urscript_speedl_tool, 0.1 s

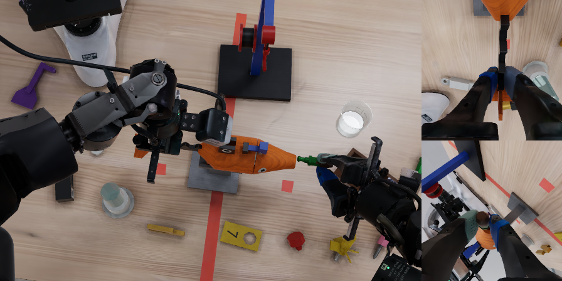R 170 803 230, -51 56 65, -12 71 -70, 13. L -69 801 262, 1 100 0, -14 0 -99, 6. Camera 910, 0 95 32, 100 0 0

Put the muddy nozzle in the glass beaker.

speedl(in_tool([-0.027, 0.005, 0.019, -0.03, 0.18, 0.02]), a=5) # right
rq_move(255) # right
speedl(in_tool([0.000, 0.000, 0.000, 0.00, 0.00, 0.00]), a=5) # left
rq_move(255) # left
